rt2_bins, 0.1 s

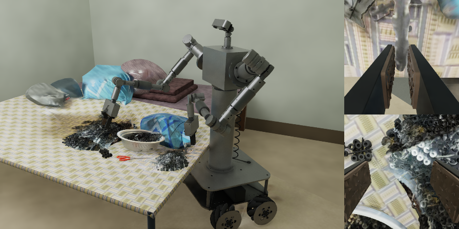R 671 -284 151, 39 9 -92, 22 -98 0, 61. L 159 -4 64, -9 3 -100, -68 -74 4, 11. Camera 890 1615 902, -32 -88 -34, -94 34 0

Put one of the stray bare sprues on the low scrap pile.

0 128 128 128 128 128 128 58 142 136 137 128 128 128 232
